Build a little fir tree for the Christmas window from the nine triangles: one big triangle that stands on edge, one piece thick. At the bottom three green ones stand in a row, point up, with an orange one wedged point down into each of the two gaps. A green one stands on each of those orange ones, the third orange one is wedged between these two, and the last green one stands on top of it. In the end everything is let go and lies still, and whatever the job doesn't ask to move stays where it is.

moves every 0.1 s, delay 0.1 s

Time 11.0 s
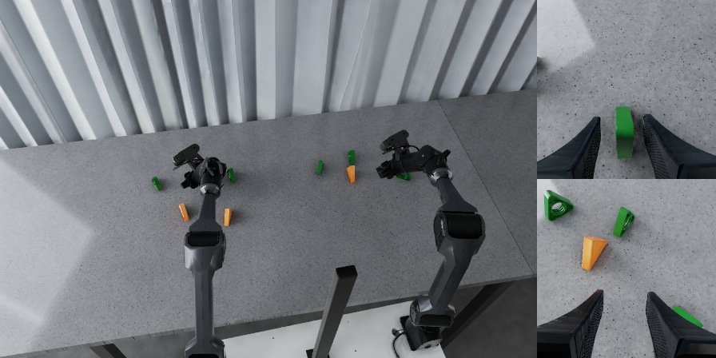C553 R588773475465579550583500556040 L435790479461579547576499565040

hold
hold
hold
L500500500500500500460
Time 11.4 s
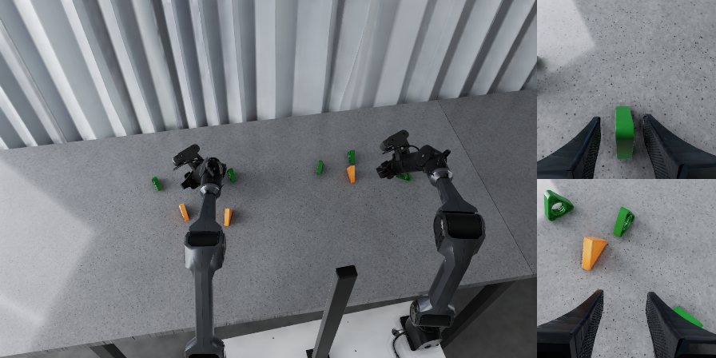C553 R588773475465579550583500556040 L435790479461580547576499565040

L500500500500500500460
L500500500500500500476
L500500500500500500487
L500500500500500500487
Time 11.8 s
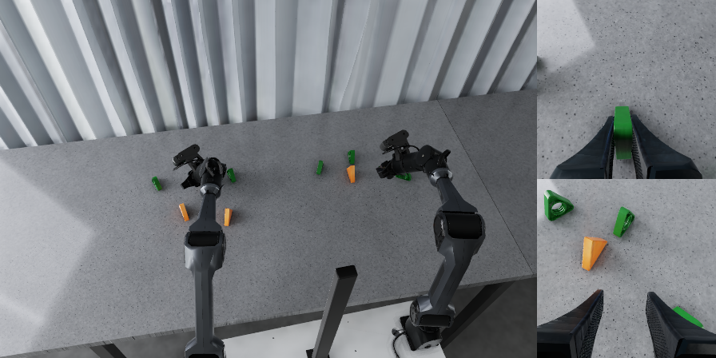C553 R588773475465579550583500556040 L435790479461580546576499565013

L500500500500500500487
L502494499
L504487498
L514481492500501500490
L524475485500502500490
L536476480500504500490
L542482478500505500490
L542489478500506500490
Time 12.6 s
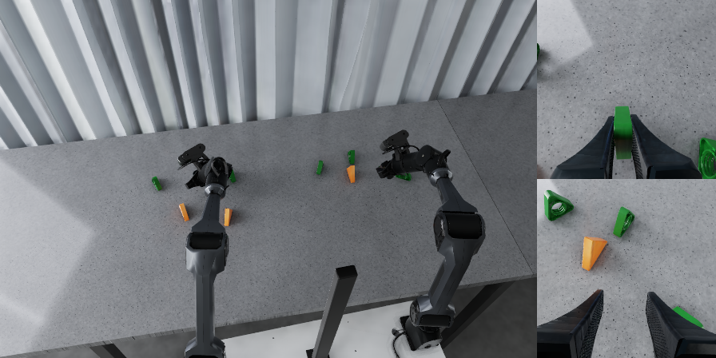C553 R588773475465579550583500556040 L444784473463580547578499563013

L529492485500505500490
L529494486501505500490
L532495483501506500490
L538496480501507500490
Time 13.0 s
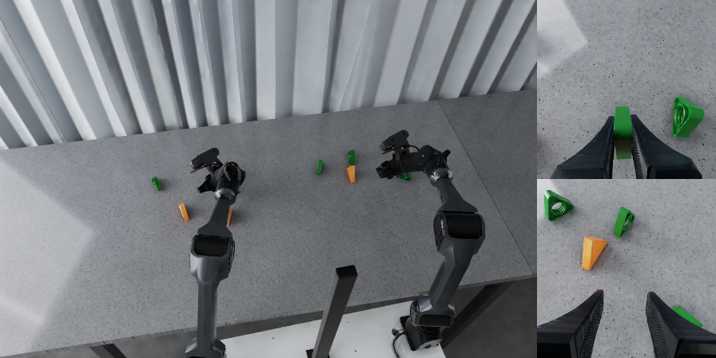C553 R588773475465579550583500556040 L454783468466580549581499558013

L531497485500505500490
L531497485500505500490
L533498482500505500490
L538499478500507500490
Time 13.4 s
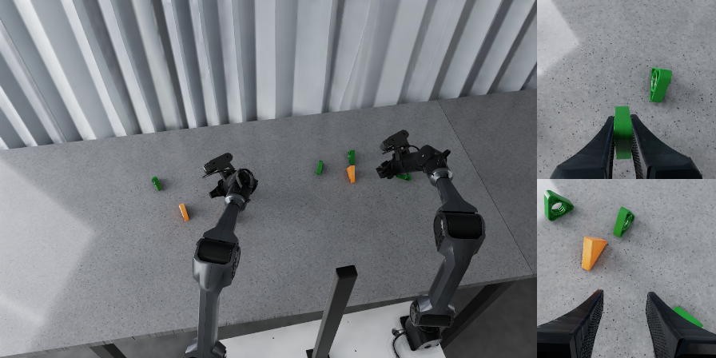C553 R588773475465579550583500556040 L464782463469580552585499553013

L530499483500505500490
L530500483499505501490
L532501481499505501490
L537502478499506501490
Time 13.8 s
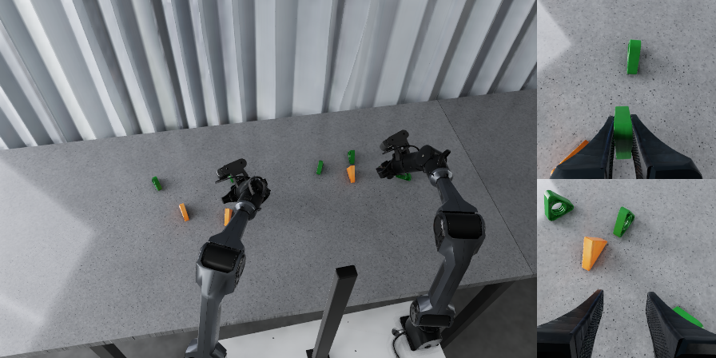C553 R588773475465579550583500556040 L475781457473579554588498547013

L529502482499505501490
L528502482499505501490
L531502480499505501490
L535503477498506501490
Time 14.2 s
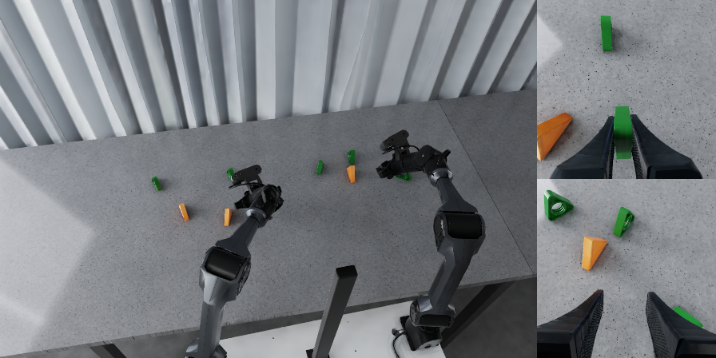C553 R588773475465579550583500556040 L486780452477579557591497541013

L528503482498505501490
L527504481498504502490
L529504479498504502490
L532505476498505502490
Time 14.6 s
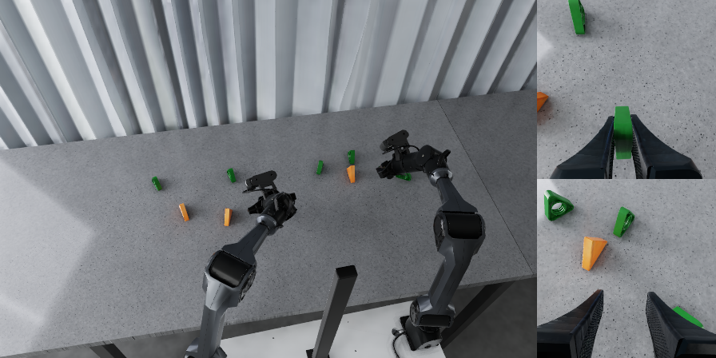C553 R588773475465579550583500556040 L498779447482579559594496534013

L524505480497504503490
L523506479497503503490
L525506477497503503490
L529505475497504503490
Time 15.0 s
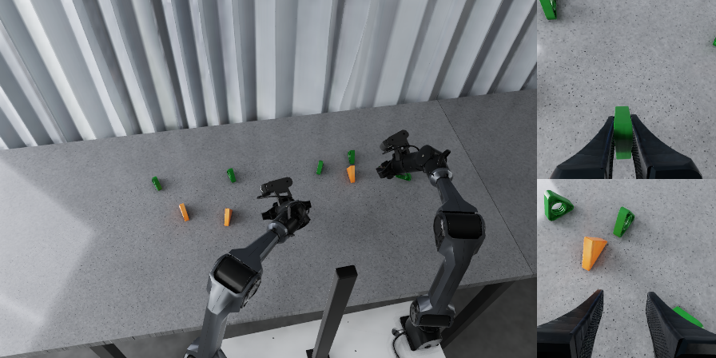C553 R588773475465579550583500556040 L509779441487579560596495528013

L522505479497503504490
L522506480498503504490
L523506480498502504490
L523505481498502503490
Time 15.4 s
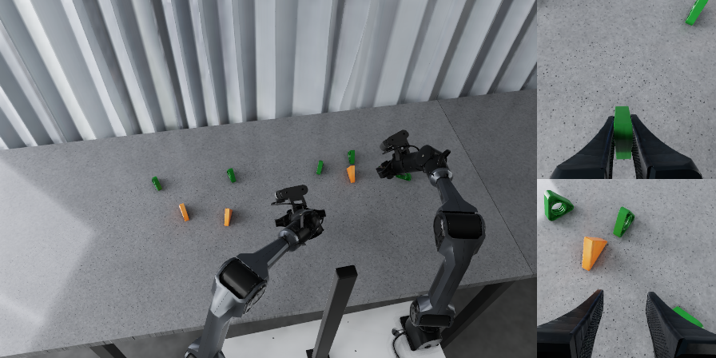C553 R588773475465579550583500556040 L519779435490579560598496521013

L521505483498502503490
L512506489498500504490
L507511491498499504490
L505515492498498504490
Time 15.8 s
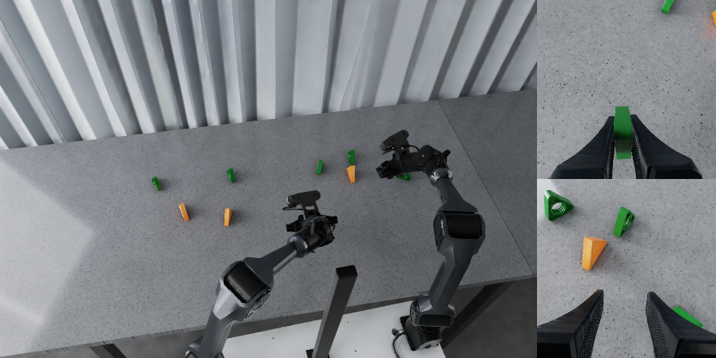C553 R588773475465579550583500556040 L527779431493579561598495518013

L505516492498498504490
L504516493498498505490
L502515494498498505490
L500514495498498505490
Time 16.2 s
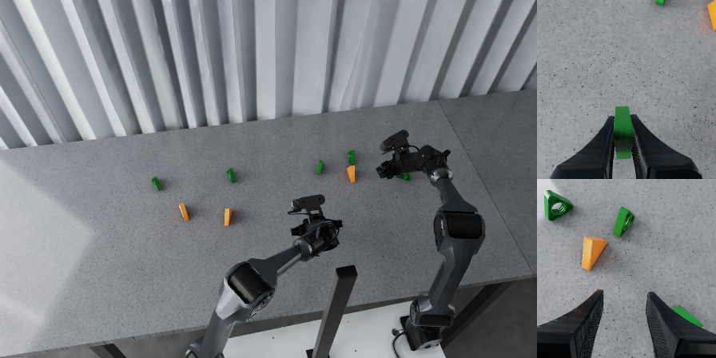C553 R588773475465579550583500556040 L530781429494579561598494517013

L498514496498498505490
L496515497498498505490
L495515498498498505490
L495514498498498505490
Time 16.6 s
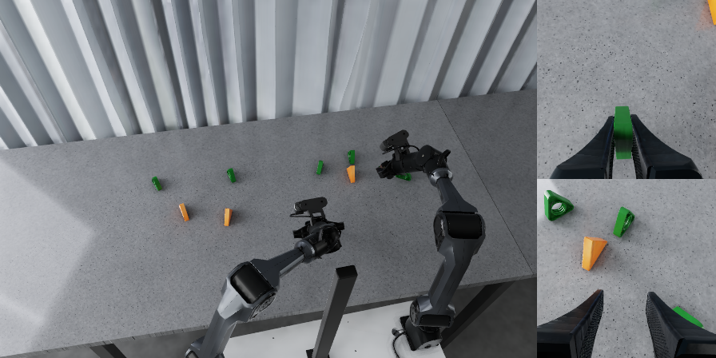C553 R588773475465579550583500556040 L530782428493579561598494518013

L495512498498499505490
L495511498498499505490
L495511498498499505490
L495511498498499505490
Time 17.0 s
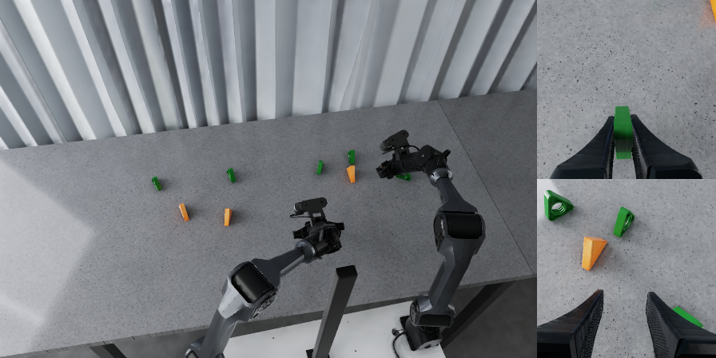C553 R588773475465579550583500556040 L530783428493579561598495518013

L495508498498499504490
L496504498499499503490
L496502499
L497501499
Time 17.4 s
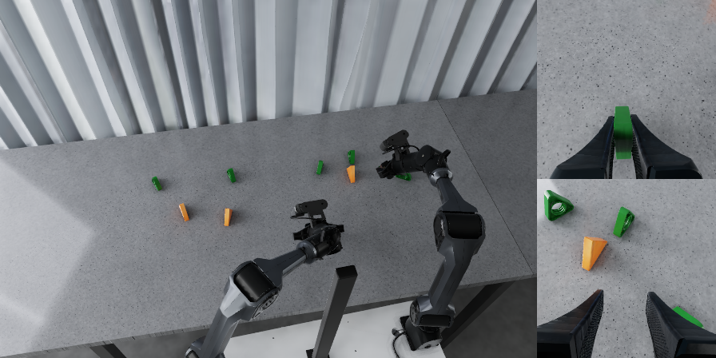C553 R588773475465579550583500556040 L530785428490580560598498519013

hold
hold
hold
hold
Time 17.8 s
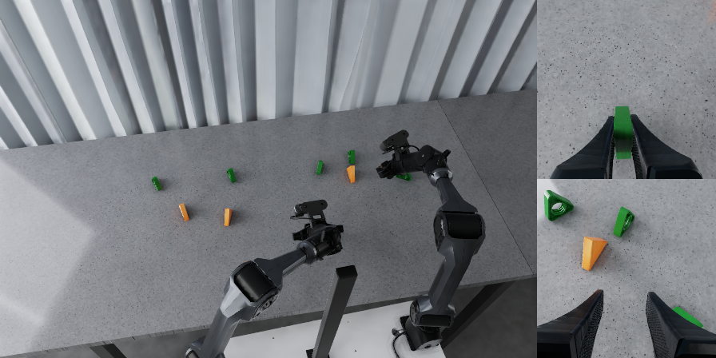C553 R588773475465579550583500556040 L529785428490580559598498519013

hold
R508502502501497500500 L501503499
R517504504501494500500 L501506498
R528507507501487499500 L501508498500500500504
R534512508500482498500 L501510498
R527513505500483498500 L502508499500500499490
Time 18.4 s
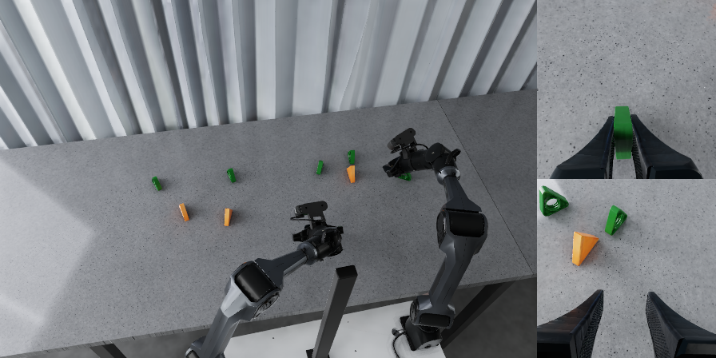C553 R597773478461578549577498564040 L529787427488580559598500519013

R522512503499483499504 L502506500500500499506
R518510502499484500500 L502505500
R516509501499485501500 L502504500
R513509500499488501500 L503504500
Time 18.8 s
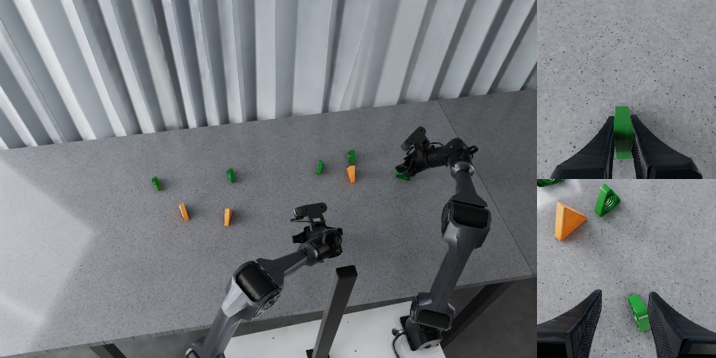C553 R606776480456579543565496576043 L529788427488580559598500520014

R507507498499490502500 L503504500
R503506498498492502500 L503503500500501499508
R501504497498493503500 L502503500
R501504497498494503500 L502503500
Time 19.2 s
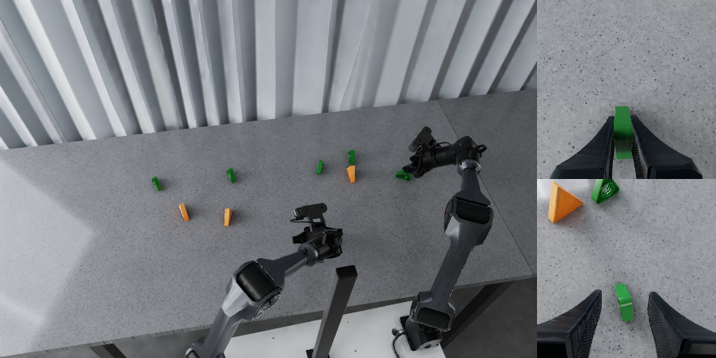C553 R611777482454579540560494580043 L529789427488580559598500520014

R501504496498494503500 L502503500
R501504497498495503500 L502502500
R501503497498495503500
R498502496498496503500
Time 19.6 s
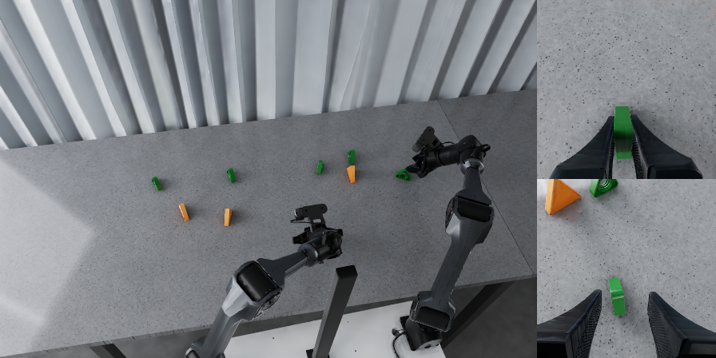C553 R614778482452579539557494582043 L529789427489580559598500519014

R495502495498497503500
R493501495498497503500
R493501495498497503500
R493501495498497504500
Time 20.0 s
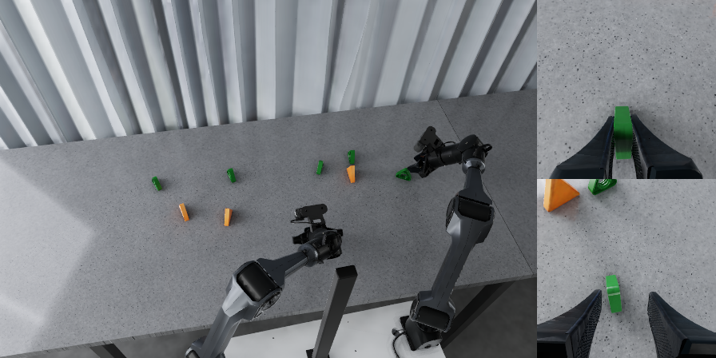C553 R614778482452579538556494582043 L529790427489580559598499519014

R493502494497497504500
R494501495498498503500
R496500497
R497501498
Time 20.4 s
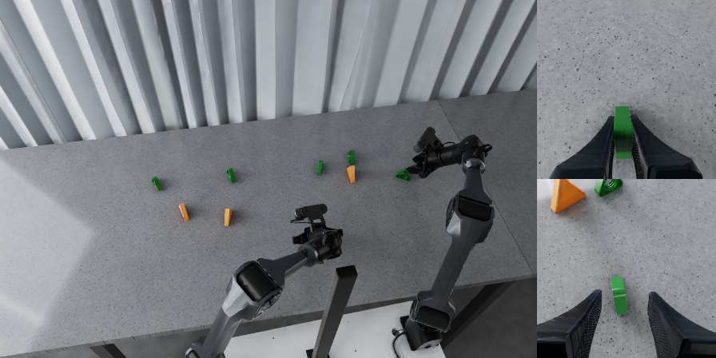C553 R613778481450578537555496583043 L529790427489580559598499519014

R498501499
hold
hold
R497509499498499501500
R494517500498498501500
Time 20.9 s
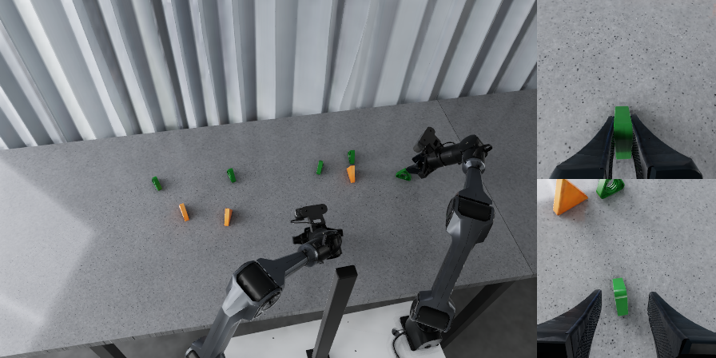C553 R613778481449578536555497584043 L529790427489580559598499519014

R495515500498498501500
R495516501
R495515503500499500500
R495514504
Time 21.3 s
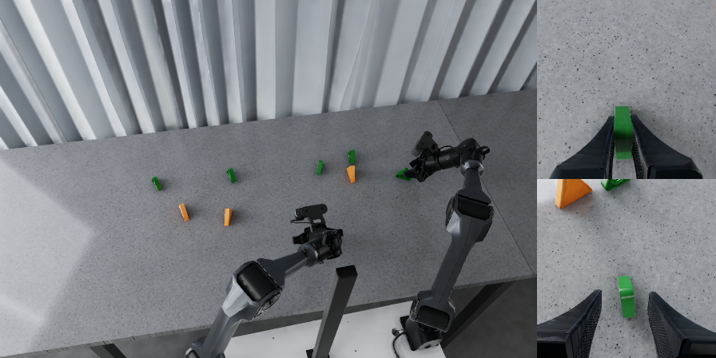C553 R612784480447578533553500585043 L529790427489580559598499519014

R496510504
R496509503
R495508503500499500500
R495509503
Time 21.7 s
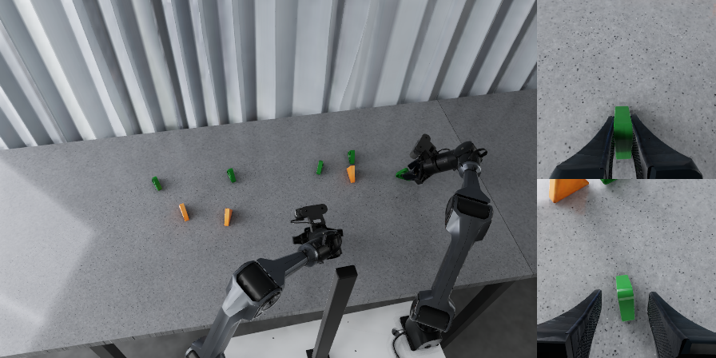C553 R611787481447578533553500585043 L529790427489580559598499519014

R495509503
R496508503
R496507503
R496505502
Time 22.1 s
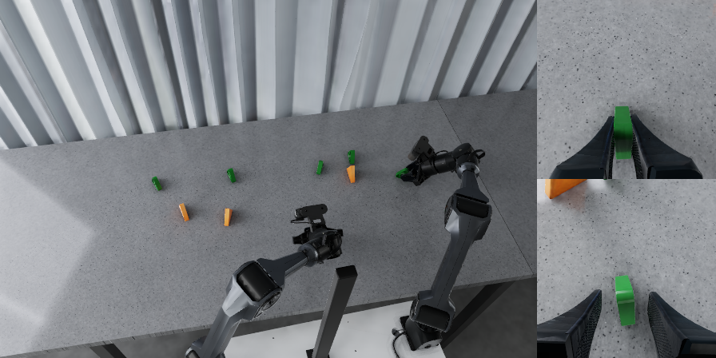C553 R611790482447578533553500585043 L529790427489580559598499519014

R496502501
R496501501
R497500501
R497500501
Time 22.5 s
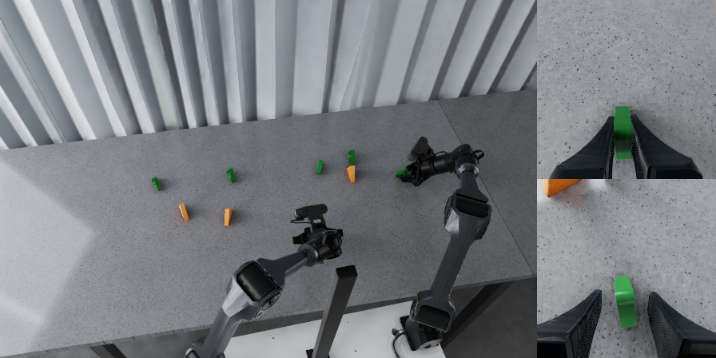C553 R611790482447578533553500585043 L529790427489580559598499519014

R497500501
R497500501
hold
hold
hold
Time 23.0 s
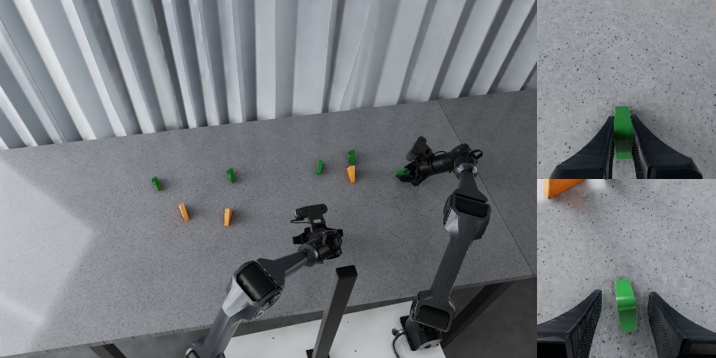C553 R610790482447578533553500585043 L529790427489580559598499519014

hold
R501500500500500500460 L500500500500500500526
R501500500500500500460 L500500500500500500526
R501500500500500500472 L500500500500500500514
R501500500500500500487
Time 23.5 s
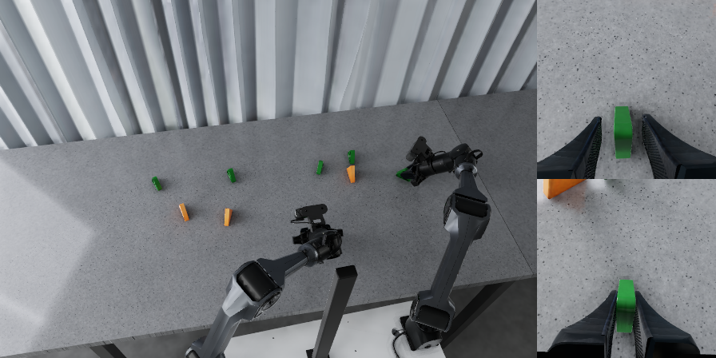C553 R610790482447578533553500585013 L529790427489580559598499519039

R501500500500500500487
R500500500500500499487
hold
R499493498 L500490500
R497487497 L500480500501500499500
R487480488500501500490 L498466501502501494500
R477473479500503500490 L495453502504503490500
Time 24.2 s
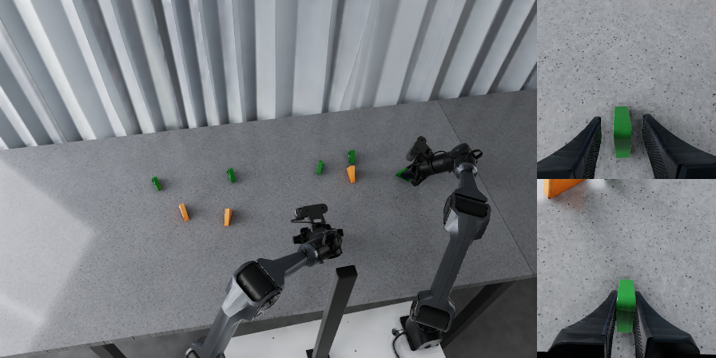C553 R609789481447578533553500585013 L530787427491580560598498518039

R470476472500505500490 L487457503503504489500
R468483472500508500490 L480470504501504490500
R469489473500510500490 L477481505500505491500
R479493483500509500490 L486488504500504493500
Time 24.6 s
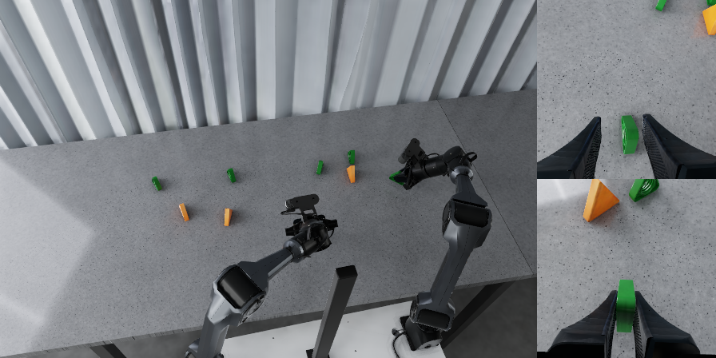C553 R597782469450579535558501581013 L522776428500579561598488515039

R479495483501509501490 L483490505501505492500
R476496480501510501490 L477492506502505490500
R472496476500512501490 L470492507503506488500
R478497483500509500490 L478492507503505490500
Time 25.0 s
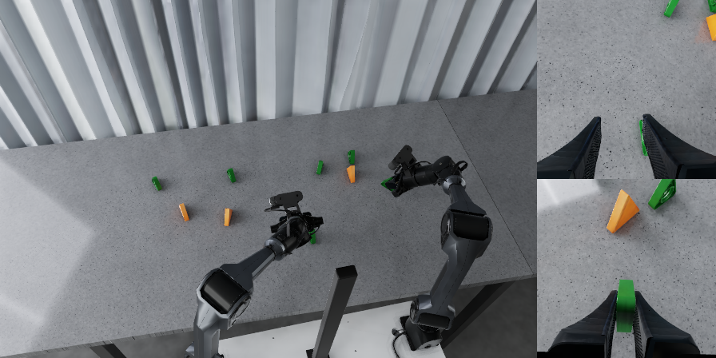C553 R589780462453579540565501576013 L514775429507579561598482512039

R479497483500510500490 L479492508505504490500
R477499480500511499490 L477493509506503490500
R475500476500512499490 L473494510508502488500
R482501484500509499490 L481493510507501490500
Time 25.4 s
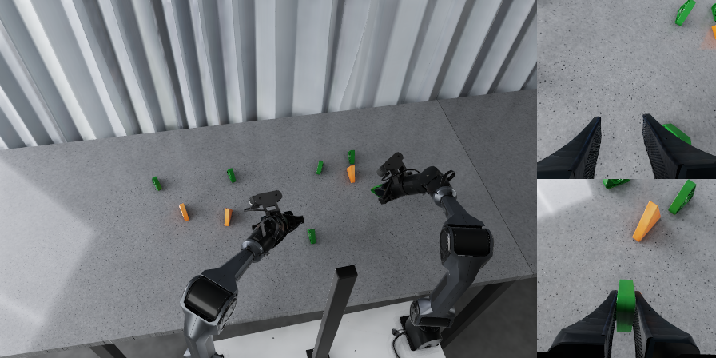C553 R580778454456578544572502569013 L502775430513577563597476509039

R484501485501509498490 L479491511510500490500
R482501484501510498490 L475490513512499490500
R479500482501512498490 L469490514514498490500
R480500484502511498490 L465490516516496492500
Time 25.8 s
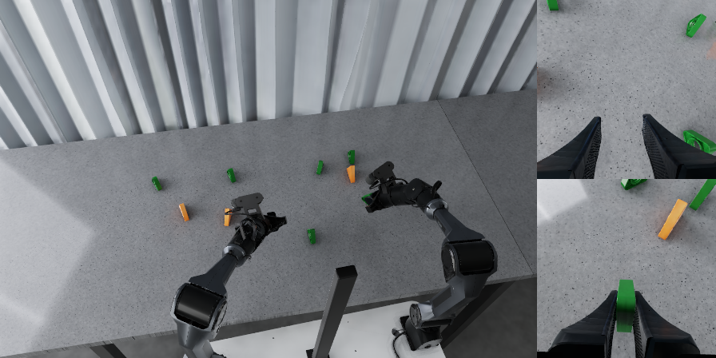C553 R571777445460579546578504562013 L491776430516572568595471508039

R483500488502510497490 L464488517518495493500
R485499491503509497490 L464487518519493494500
R485498493504509497490 L463485518520492497500
R485497495505508498490 L461484519521491500500
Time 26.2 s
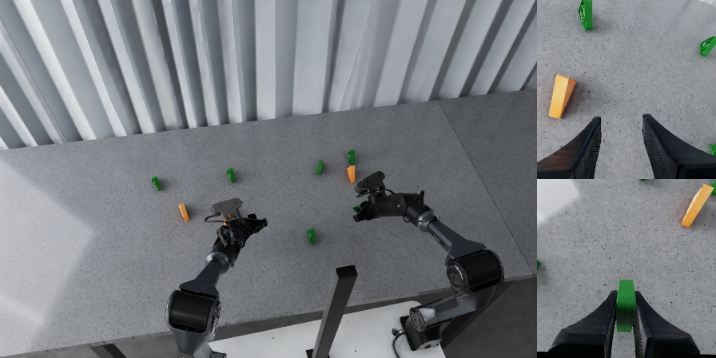C553 R564777437466581547584504554013 L479778432514563576595469508039

R486497498506507498490 L462483519520490501500
R483496497506507498490 L459483520520488503500
R480495496507507498490 L455484520520487506500
R483495498507505498490 L461486518518487505500
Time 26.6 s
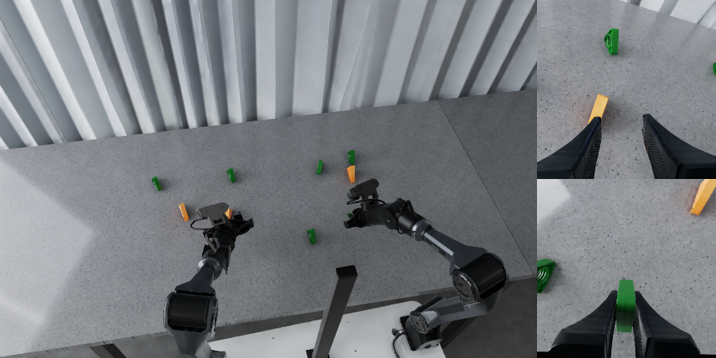C553 R559777431472582550589503545013 L467776434505552585596473511039

R479495494506505498490 L458487517517486507500
R473495489506506498490 L454488517517485510500
R477495494506505498490 L461487515515487509500
R475493494507505499490 L462487513513487509500
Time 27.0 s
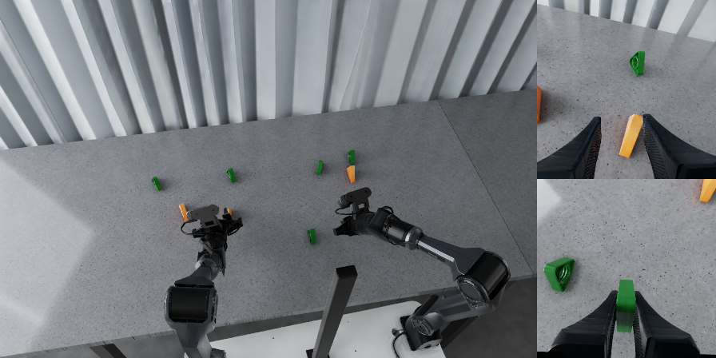C553 R552776424477582553593503536013 L457777437492543590597482517039

R471492492507505498490 L462487512512486510500
R466494487506506497490 L460487512513485511500
R464499486506507497490 L455487511512484512500
R466503487506506496490 L452486511512483512500
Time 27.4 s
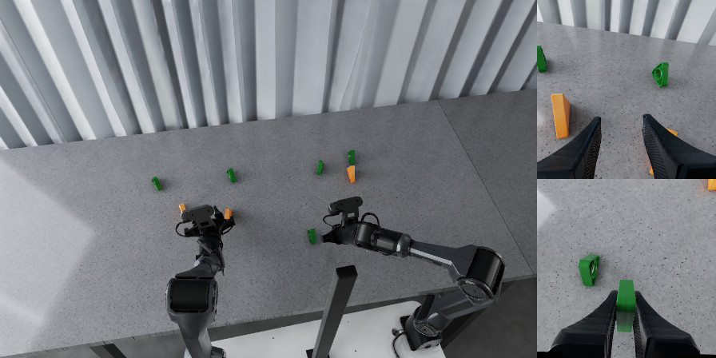C553 R543775416482582555596504526013 L449777439480537591596491525039

R469504490507506496490 L453486510511483512500
R478502499508502496490 L464483509511487509500
R485507506508501496490 L467484509510488506500
R489511510509499495490 L469486509509489505500
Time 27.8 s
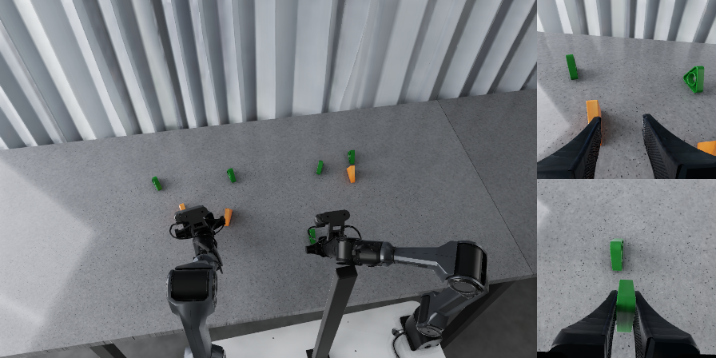C553 R536777409486582555598504519013 L440779439469534589594499533039

R489513510509498495490 L469488509509489504500
R491510511509497495490 L472486507509490504500
R493510512509496495490 L477484506509492504500
R494509513508495495490 L481482506509493503500
